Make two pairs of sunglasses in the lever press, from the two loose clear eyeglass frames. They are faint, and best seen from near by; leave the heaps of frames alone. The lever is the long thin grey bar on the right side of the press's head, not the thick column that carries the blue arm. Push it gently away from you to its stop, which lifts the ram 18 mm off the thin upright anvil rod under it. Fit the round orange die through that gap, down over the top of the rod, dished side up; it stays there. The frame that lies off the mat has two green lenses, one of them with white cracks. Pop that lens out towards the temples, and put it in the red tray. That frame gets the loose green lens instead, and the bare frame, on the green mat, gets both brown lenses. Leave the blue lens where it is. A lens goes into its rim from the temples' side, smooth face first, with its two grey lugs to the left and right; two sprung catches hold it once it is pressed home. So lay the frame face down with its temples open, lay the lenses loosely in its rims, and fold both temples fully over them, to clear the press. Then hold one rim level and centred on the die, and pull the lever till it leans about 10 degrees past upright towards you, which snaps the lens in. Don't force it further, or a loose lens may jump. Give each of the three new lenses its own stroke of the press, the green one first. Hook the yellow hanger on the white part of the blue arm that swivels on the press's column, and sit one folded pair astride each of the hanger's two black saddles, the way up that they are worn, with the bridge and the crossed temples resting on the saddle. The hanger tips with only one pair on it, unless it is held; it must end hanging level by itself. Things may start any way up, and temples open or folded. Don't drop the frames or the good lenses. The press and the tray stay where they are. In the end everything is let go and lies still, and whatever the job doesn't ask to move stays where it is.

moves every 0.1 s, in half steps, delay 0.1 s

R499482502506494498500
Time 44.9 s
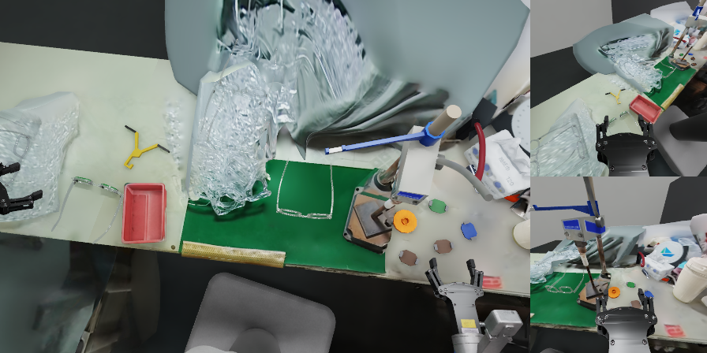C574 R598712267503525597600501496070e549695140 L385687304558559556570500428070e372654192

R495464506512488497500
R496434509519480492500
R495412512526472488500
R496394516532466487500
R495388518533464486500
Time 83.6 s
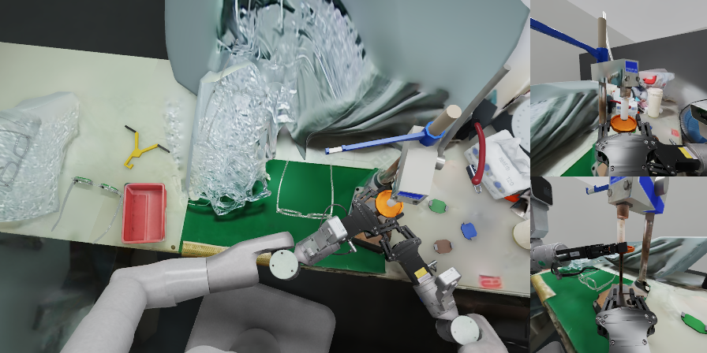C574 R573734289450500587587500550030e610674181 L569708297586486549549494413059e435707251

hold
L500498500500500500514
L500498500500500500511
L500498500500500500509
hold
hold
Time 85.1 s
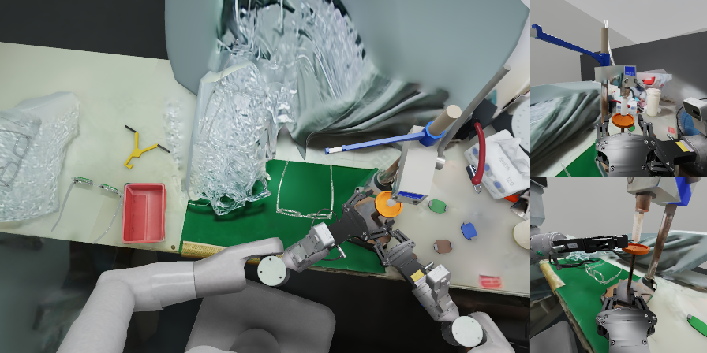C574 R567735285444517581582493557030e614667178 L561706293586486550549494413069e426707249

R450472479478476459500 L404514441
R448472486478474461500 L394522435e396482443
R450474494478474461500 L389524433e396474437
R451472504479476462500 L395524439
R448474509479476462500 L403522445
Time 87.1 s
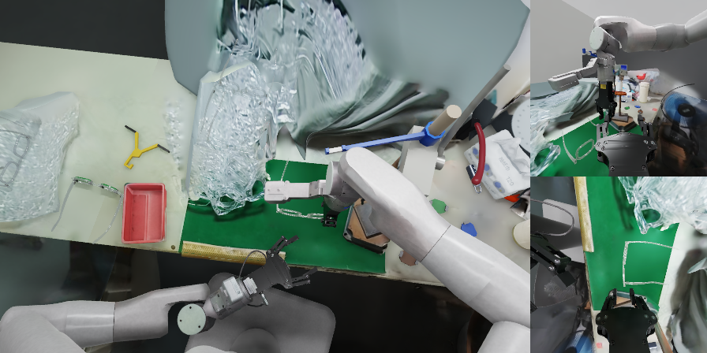C574 R536729296496600499508502600030e591646242 L522712271586487550549494413069e391696233

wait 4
R498514501
R499530502
R498548499
R498558499e486514508
R497552497e486508508
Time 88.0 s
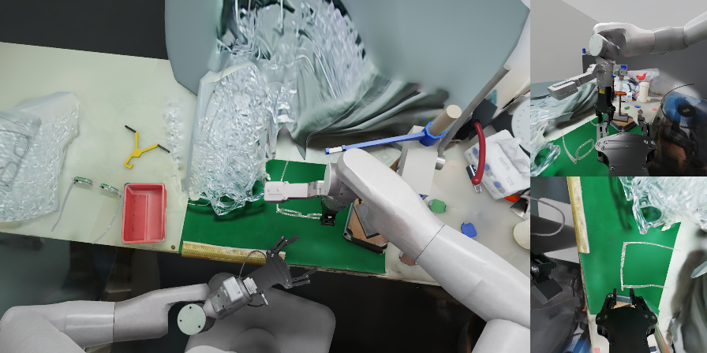C574 R535736297496600500508501600030e590649242 L522712271586487550549494413069e391696233

R501538498
R499528498
R498528494
R499516496499500498470
R499508498499500498470
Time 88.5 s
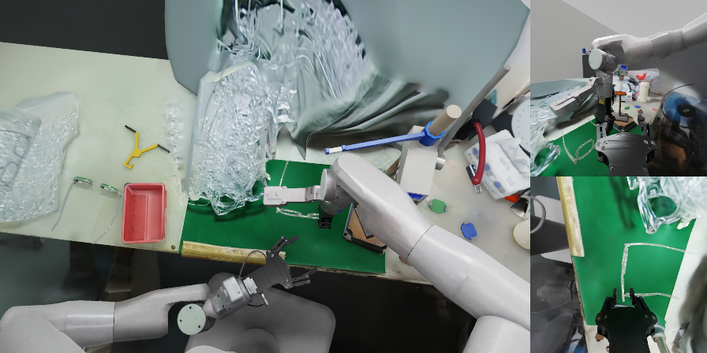C574 R535744297496600499508501600024e588651243 L522712271586487550549494413069e391696233

R500502500500500500483
hold
hold
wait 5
R499484498 L490502501492502500492
R500468500 L480506502482504501492
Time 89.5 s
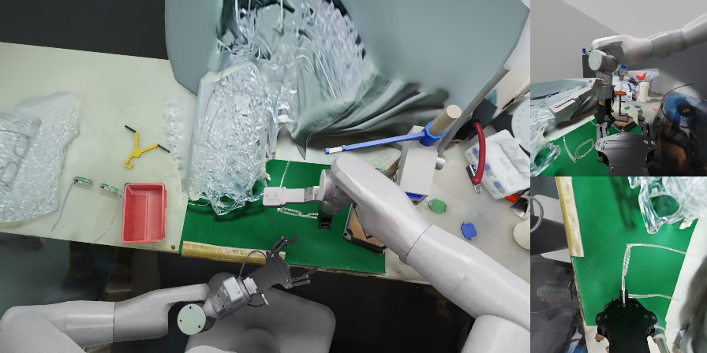C574 R535744297497600499508501600004e589651243 L522712271586487549549492413068e390694233

R508454498502498501498 L459506504469508501495
R513446496507494502498 L443506504457510502500
R526450488512488505498 L434502509457510502500
R533452484514484506498 L434498511457510502500
R527454486519482507498e554464451 L436496517459510504500
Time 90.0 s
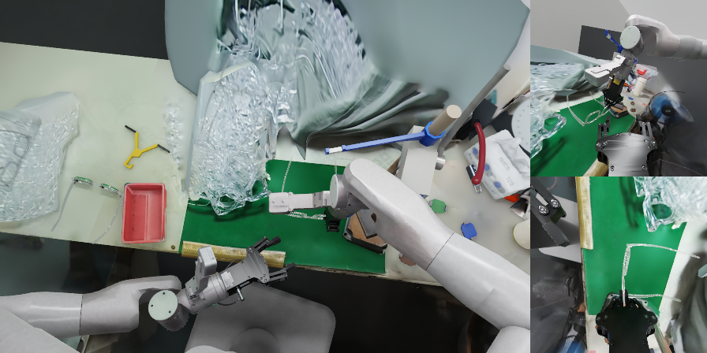C574 R538734294494600504501496600004e595645239 L510714272590505544542461418062e379679237

R515454494522478510498e548468451 L437492520463510502500e460398512
R495458497522474510498 L441492526464510504500e469400509
R481460506524472510498 L442494529462510505500
R454462515526468511498 L447490538459510504500
R438466524527468513498 L452490549457512504500
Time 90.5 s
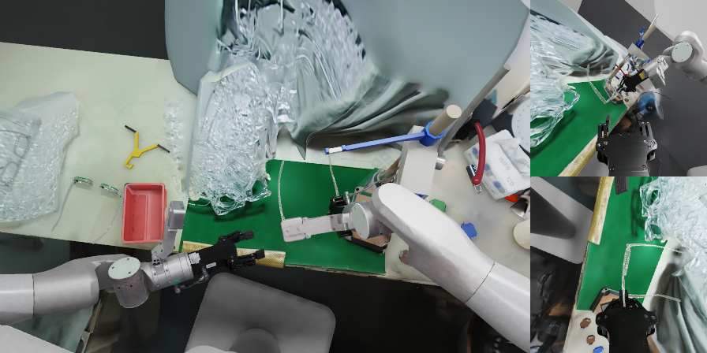C574 R537724294482596521479475595004e605641229 L495713277593521529536431437062e371655241

R427470528527468513497 L464488561461510503500
R423476529526470511498 L474486568464508504500
R437484518519478509497e491522511 L487488556473506502500
R455490511512484507498e493522506 L496486549484504501500
R476496503506492505497 L499492525492502500500
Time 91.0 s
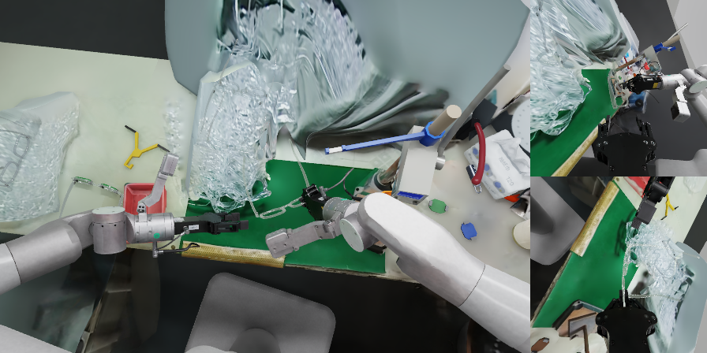C574 R521718301466587535460453579004e604643230 L488712288594531512533414461062e371649243

R492498500 L500494515
hold
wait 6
L518510503
L533518505
L543518504
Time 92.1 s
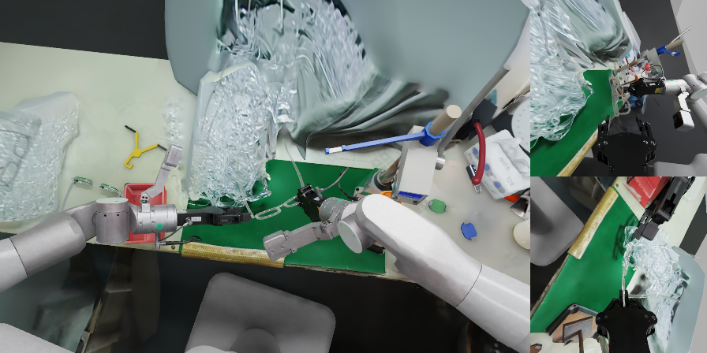C574 R519718301464586535459451577004e604644230 L491713291594531511533414462062e372653243

L543516504
L538512501
L532508501
L516504499498502499460
L506500498498502501460
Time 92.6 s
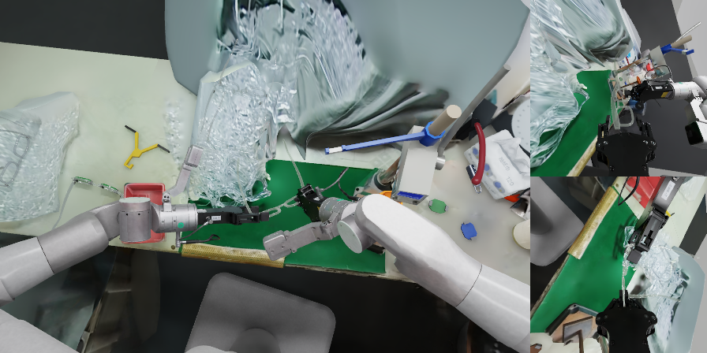C574 R519718301464586535459451577004e604644230 L499716293594531511533413462056e375665245

L500502500500500500460
L500502500500500500460
L499502498500500500460
L499500498500500500460
hold
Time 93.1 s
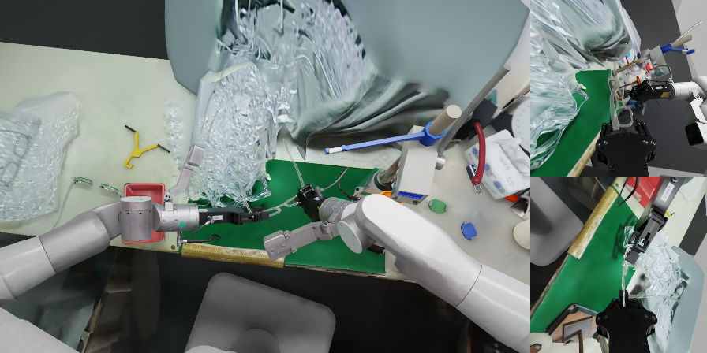C574 R519718301464586536459451577004e604644230 L500716293595531511533413462044e376666245

hold
hold
hold
R500500500500500500519
R500500500500500500519
R500500500500500500514
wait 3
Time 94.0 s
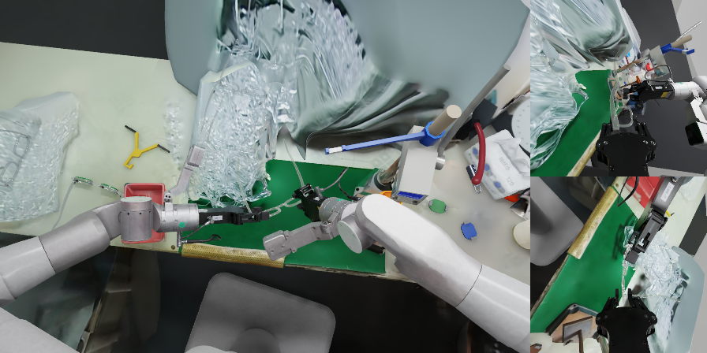C574 R519718301464586536459451577021e604644229 L500716292595531511533413462044e376666245

hold
R507488494
R511474488
R520452484
R527438480
R525446486
R521460492
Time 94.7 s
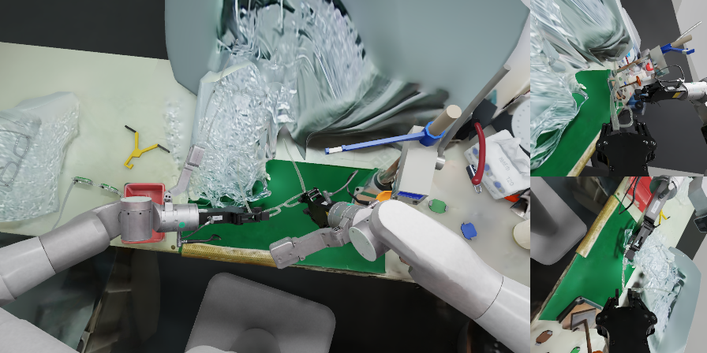C574 R522709296464586535459452577021e607640225 L500716292595531511533413462044e376666245

R512480497 L504508499507502502490
R506492500 L508516498514504504490
L515526496527508507490
L521536494538510510490
L527534492543512510490
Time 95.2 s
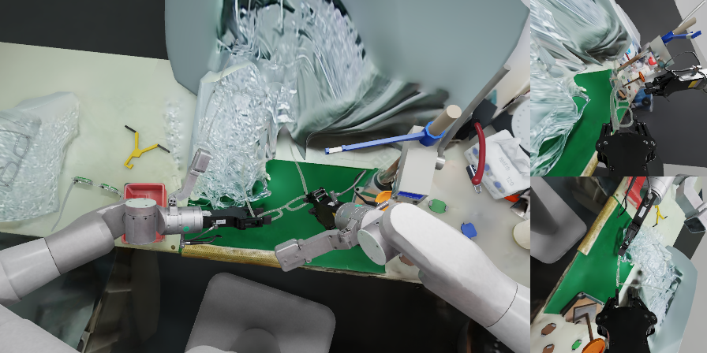C574 R524705295464586536459451577021e609638223 L502721292593534512535423447044e377669246

L529534494547514511490
L530532495549512511490
L531532493547512511490
L528534490546512509490
L527538492548512509490e520542490
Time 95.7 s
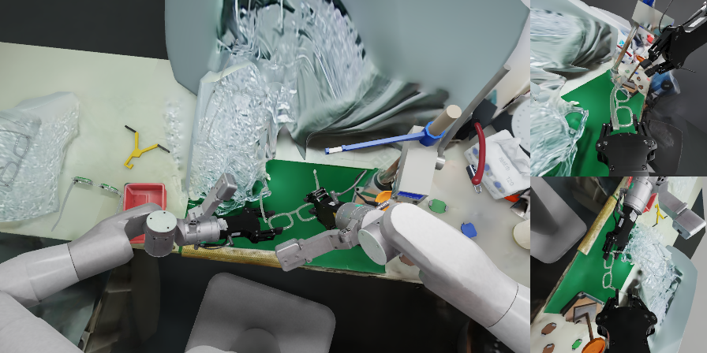C574 R524705296464586536459451577021e609638223 L508730290591538517533459415044e381676247

L521546488545512510490e521540488
L517546487540510509490
L511544488529506508490
L509540489520504505490
L505538494511504503490
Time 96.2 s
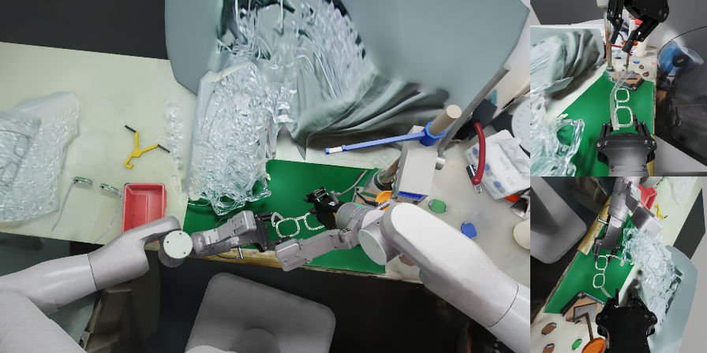C574 R524705296464586536459451577021e609638223 L512740288589538524527497404044e385684245

L501538498
L500530500
L501522498
L501512498e505512490
L501506498e504508491
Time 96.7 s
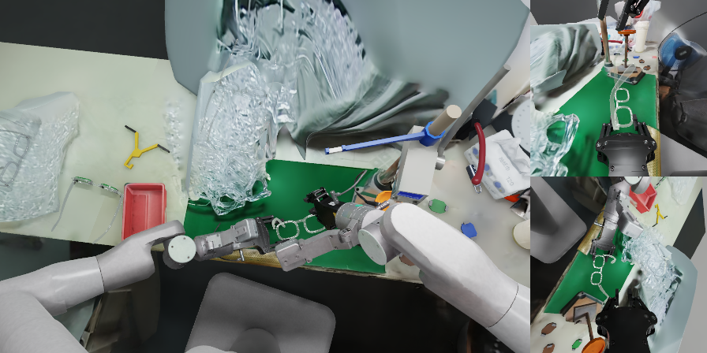C574 R524705296464586536459451577021e609638223 L513748287589538524526500403044e388687244

L501502502500498500516
L501502502500498500516
L501500502500500500513
hold
hold
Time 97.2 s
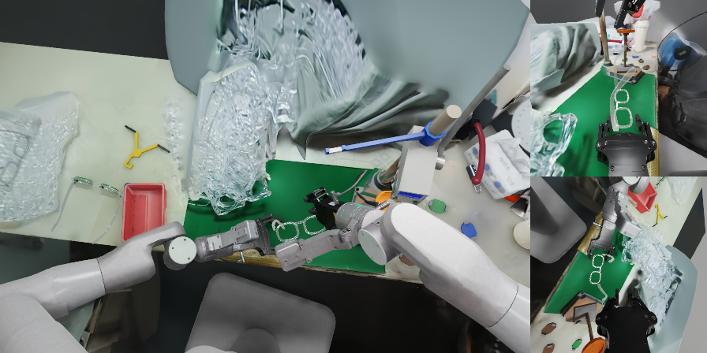C574 R524705296464586536459451577021e609638222 L513748287589538524526500403058e388688243

hold
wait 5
R514506490499508502540 L482492497
R525510478498514507540 L464484490
R550520456496526514528 L436474481
R569528442495536520510 L417468474
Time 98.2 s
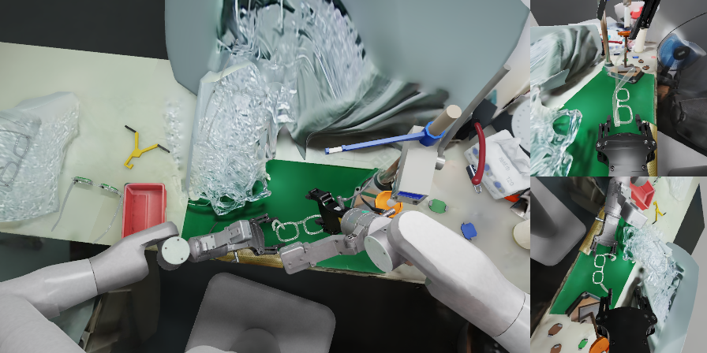C574 R528706292464585538467450580056e612639216 L508745286589538524526500403058e384684243

R587534435494544523500 L427476480
R599534432493550525500 L447484482
R605532438493552525500 L474492489
R605532444492550523500 L490500495
R605532453492550523500 L499500496
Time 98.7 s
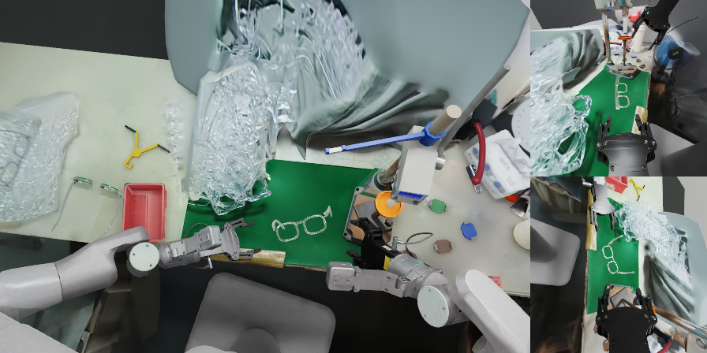C574 R550712278463578550512451586062e619641184 L495741283589539524526500403058e376671241

R606534457491552526500 L501498496
R606534465493550525500
R608534471492550523500
R606538477492552523500
R604538484494550523500
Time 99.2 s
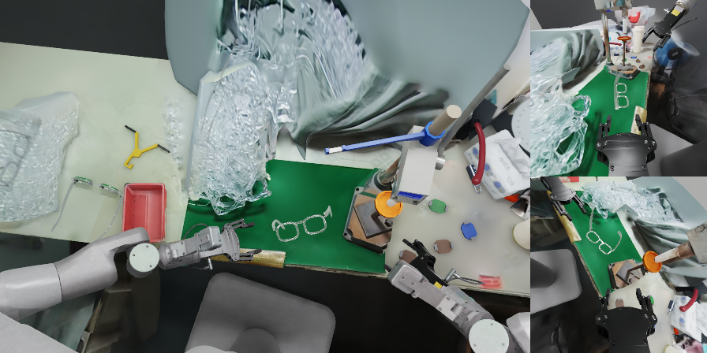C574 R574718270469573561559464573062e616637162 L495740282589538524526500403058e376670241

R602544491492550523500
R599546498492550523500e502492506
R593550504494548523500e508500519
R588562501492546523500
R577566507492542521500
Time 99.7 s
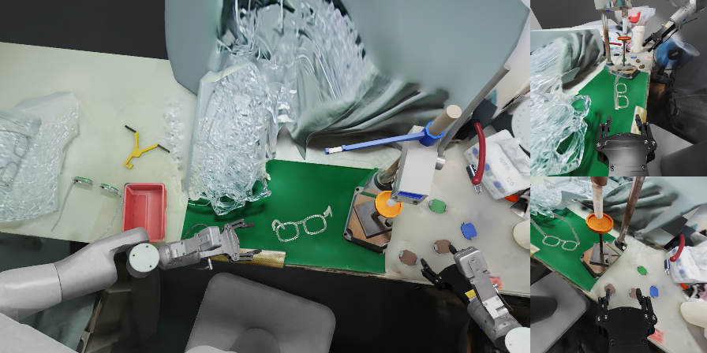C574 R599728271482570569591485538062e616636160 L495740282589538524526500403058e376670241

R571562515494540521500
R548548513496528516500
R532536509496518507500
R514520504497510503500
R504510499
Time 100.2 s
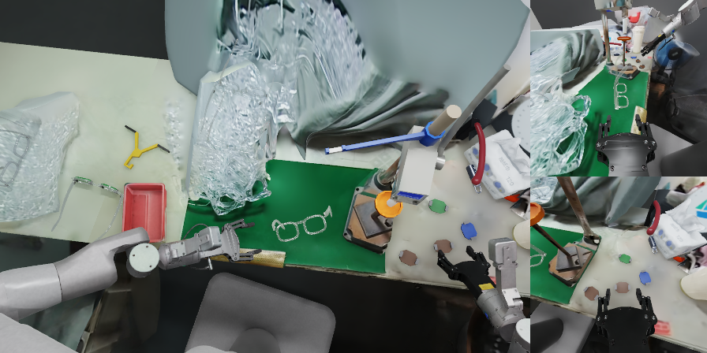C574 R613738274491570571599499513062e618640167 L495740282589538524526500403058e376670241

R499506496
R499506496
R501506496
R499504496
hold
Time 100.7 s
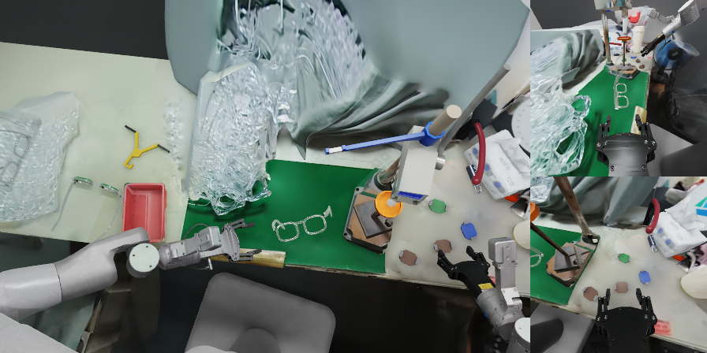C574 R613739274492571570599499512062e618641168 L495740282589538524526500403058e376670241

hold
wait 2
R498518509
R497536520500502500500
R494544523
R492544523
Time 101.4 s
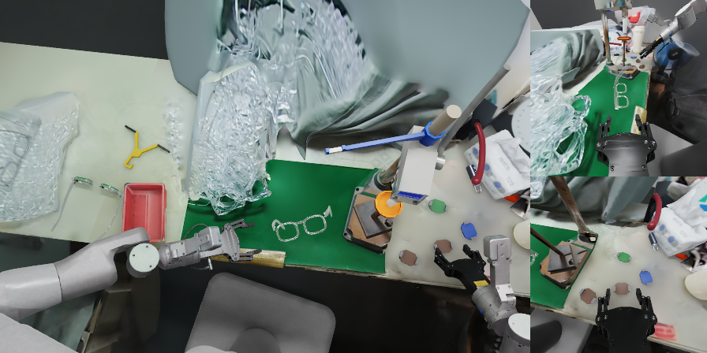C574 R613744276493571570599499511062e618643171 L495740282589538524526500403058e376670241

R497534518
R497522511
R500510506500500500477
R501504502500500500477
R502500501502502499485
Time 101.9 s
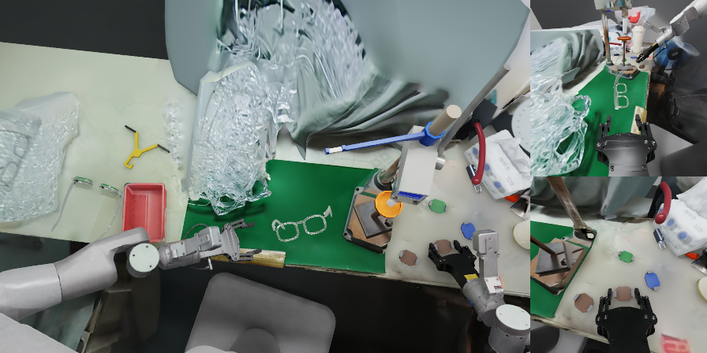C574 R612750279492571570599500511051e619647176 L495740282589538524526500403058e376670241

R502500501502502499492
R500500500500500500492
R498500501500500500492
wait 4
R500482500
R500464500
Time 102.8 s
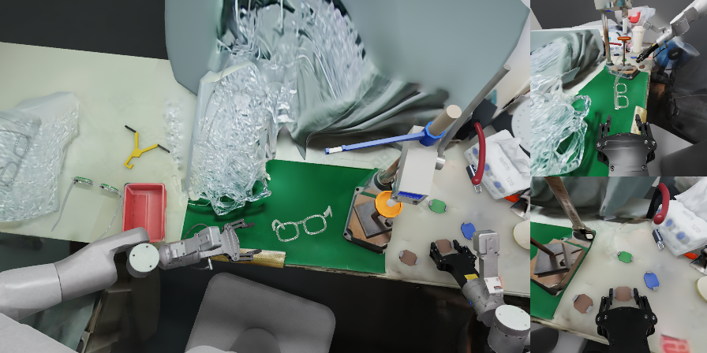C574 R612750279493571570599499510048e619647176 L495740282589538524526500403058e376670241

R491450505
R480446510502498499490
R449448511502496499490
R427448513503496497490
R396452514503494497490
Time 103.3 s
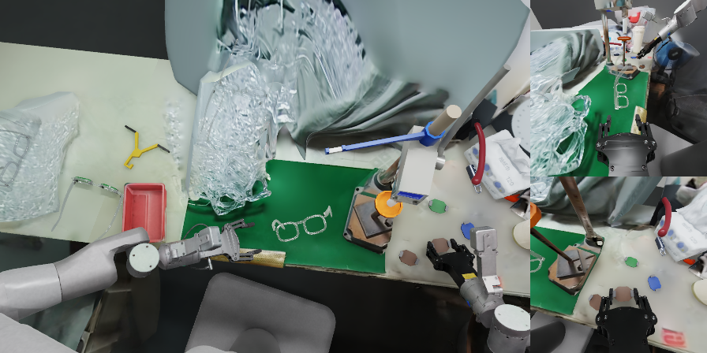C574 R604740279493572569599499512048e619644173 L495740282589538524526500403058e376670241

R384452515503492497490
R372462517504490499490
R370468519504490499490
R365482516502490499490
R363490517502490499490e493564560
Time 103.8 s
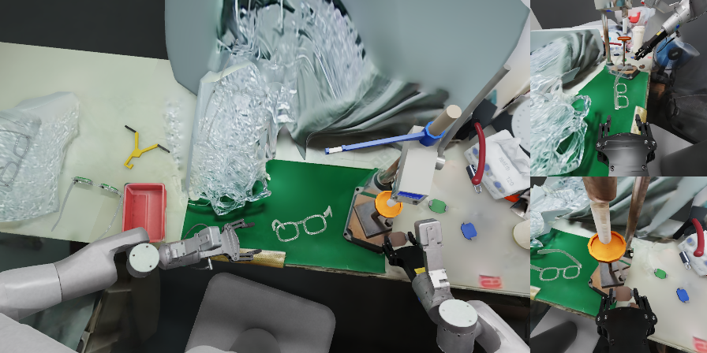C574 R575732282492571570598495517048e619647178 L495740282589538524526500403058e376670241

R360504514502490499490e485582569
R358522506500490500490
R368530505498490501490
R382530509500492500490
R416526506
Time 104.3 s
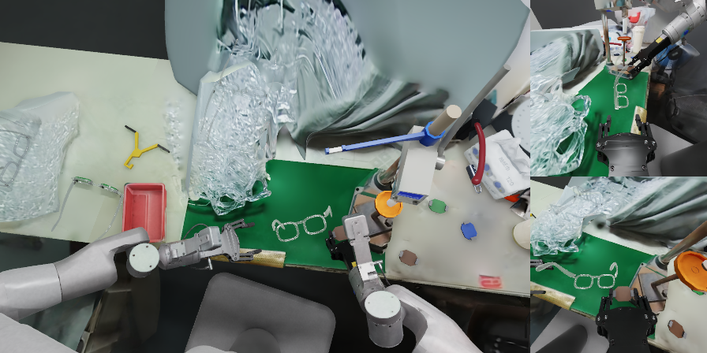C574 R543735286489571570597492523048e614664196 L495740282589538524526500403058e376670241

R440520503498494501490e470546525
R474510503e485526506
R492502502
hold
R503498503
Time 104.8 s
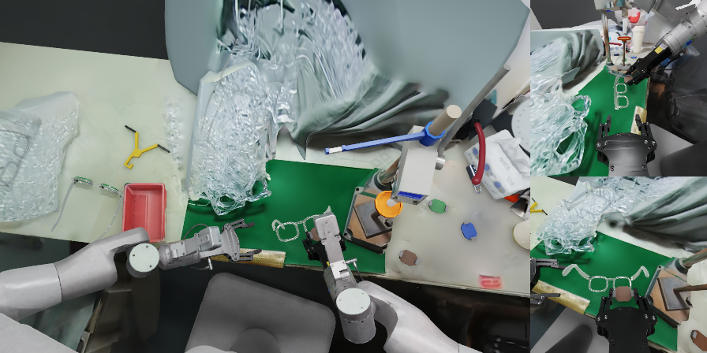C574 R533738286487572569596492526048e609673202 L495740282589538524526500403058e376670241

R503500503
R503500503
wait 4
R499510511
R497520524
R492528531501502502490
R491532534
R492530521
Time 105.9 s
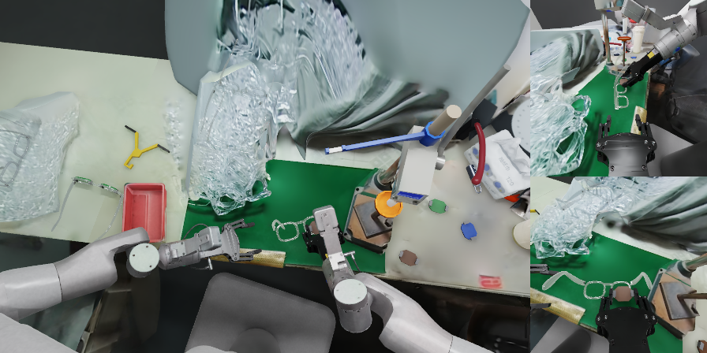C574 R533742291488571569596492525048e607675205 L495740282589538524526500403058e376670241

R494526508
R496524499
R497522497
R499514496
R499508496
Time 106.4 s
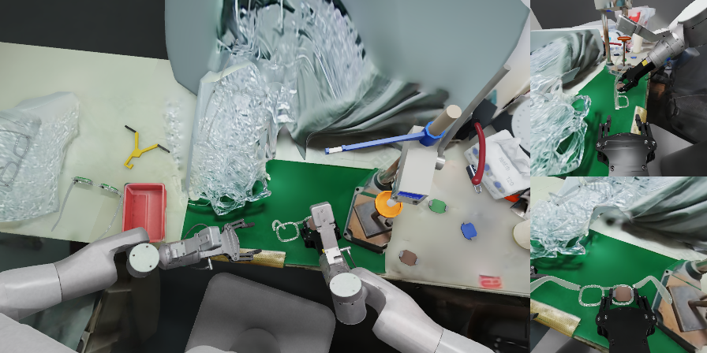C574 R532748294488571569597492525048e604677207 L495740282589538524526500403058e376670241

R498502499500498500514
R498502499500498500510
R499502498500500500506
hold
hold
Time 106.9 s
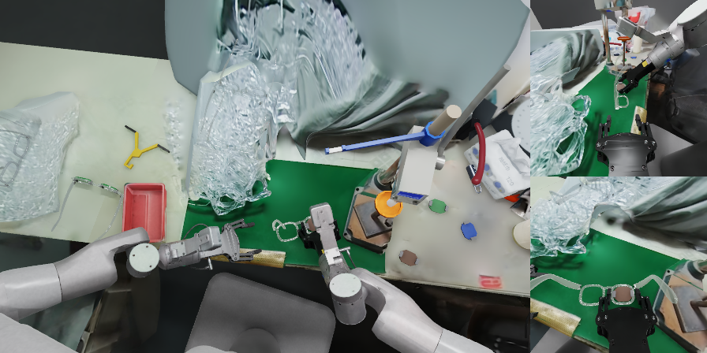C574 R532748293487571569596492526057e604677207 L495740282589538524526500403058e376670241

hold
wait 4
R499484498
R501470496
R505458482
R511456468
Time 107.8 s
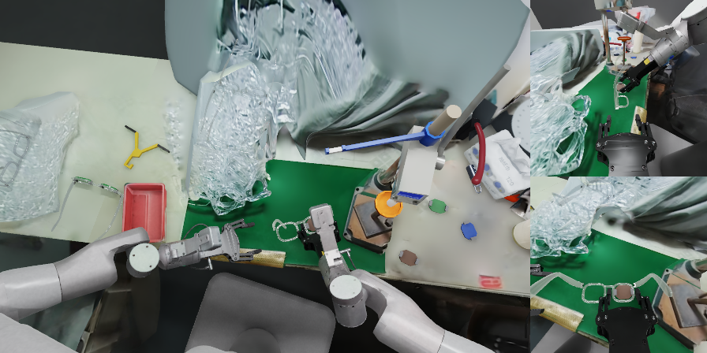C574 R532745292488571569596492525057e606676205 L495740282589538524526500403058e376670241

R523462464500494500495
R530466468500490500495
R556468477499482498500
R567472480498474499500
R588478487497474497500
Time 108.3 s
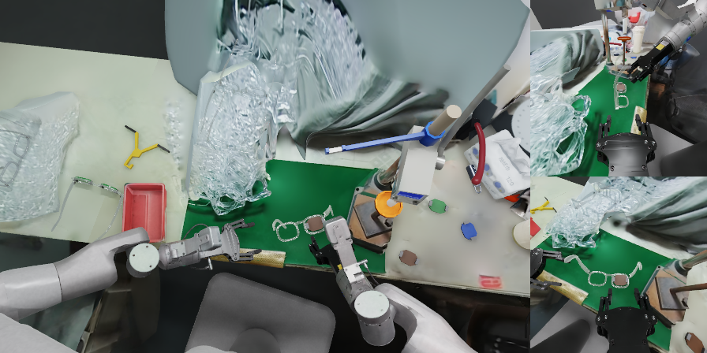C574 R538737283478572566593494537053e613665195 L495740282589538524526500403058e376670241

R589482484497472497500
R596486485496474495500e514444433
R594490485496474495500e508456441
R595498483495472497500
R599502482496472499500
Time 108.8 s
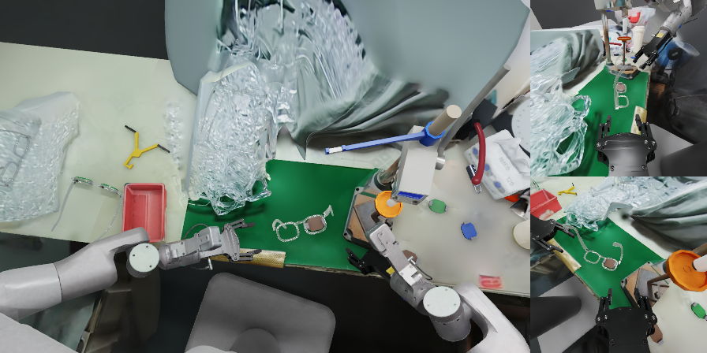C574 R557734278460574554577496563053e619650181 L495740282589538524526500403058e376670241

R610506483497468497500
R614514477497464497500
R617522478496466499500
R613528481496466499500
R582524489495474497500
